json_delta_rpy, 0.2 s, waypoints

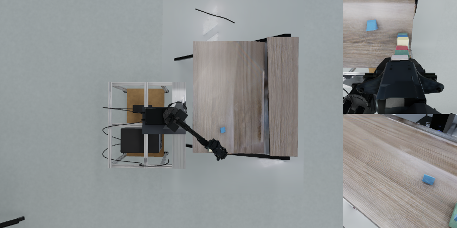R 236 -171 173, -2 1 -100, 2 -100 -1, 29. Camera 55 17 1978, -3 0 -100, 100 1 -3

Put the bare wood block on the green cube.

{"arm": {"position": {"x": 0.0, "y": -1.9, "z": 3.1}, "rotation": {"roll": -0.7, "pitch": -1.5, "yaw": 0.3}, "grip": 0.25}}
